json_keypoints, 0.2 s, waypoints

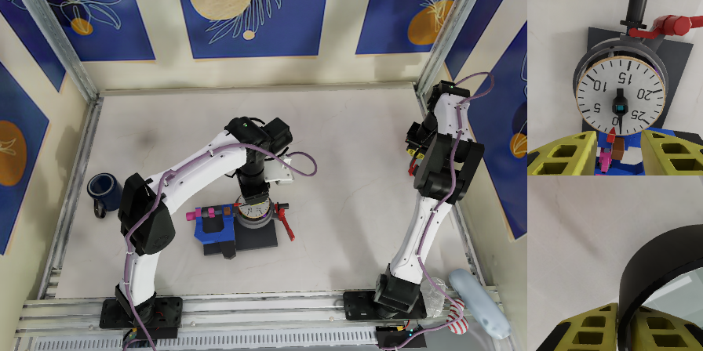R 422 -471 64, -1 0 -100, -59 -81 1, 6. L 257 17 159, 2 0 -100, -96 -27 -2, 28. Camera -175 -7 977, 51 0 -86, -3 -100 -1
{"right": {"points": [423.3, -470.1, 184.2, 430.0, -460.0, 64.1, 414.5, -481.2, 64.3]}, "left": {"points": [254.2, 16.9, 278.6, 233.6, 11.0, 158.1, 279.7, 23.9, 159.1]}}

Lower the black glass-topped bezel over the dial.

{"right": {"points": [422.0, -465.4, 202.1, 428.8, -459.3, 82.1, 416.9, -475.4, 82.3]}, "left": {"points": [254.1, 16.9, 278.6, 233.2, 10.8, 158.1, 280.1, 24.0, 159.2]}}
